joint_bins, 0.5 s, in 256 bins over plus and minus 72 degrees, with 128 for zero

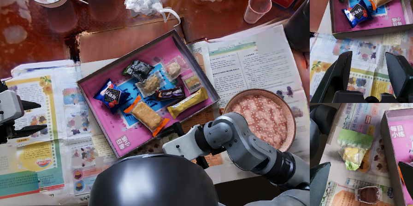R joints -26 -45 31 -46 -1 39 76, 123 -25 85, -23 65 -72, 94 34 0, 81. L joints -3 77 25 -3 -26 20 -90, 219 246 154, 18 -65 -74, -96 -28 2, 41. Camera 111 7 713, 21 -1 -98, -6 -100 0

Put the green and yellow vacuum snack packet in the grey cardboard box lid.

126 124 130 127 132 128 124 255 128 128 128 128 128 128 128 127
